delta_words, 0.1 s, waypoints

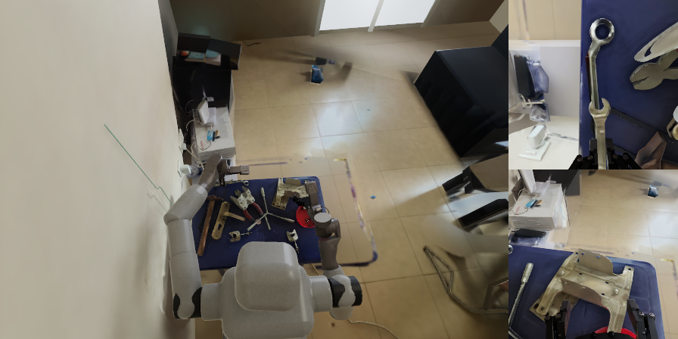R 219 1199 567, -18 58 79, 97 0 22, 70. L -189 1288 688, -3 98 17, 16 17 -97, 10. Camera 1348, -1 86 51, 100 2 0

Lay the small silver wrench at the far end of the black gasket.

L right 2 down 39 tipaway 0 close 10
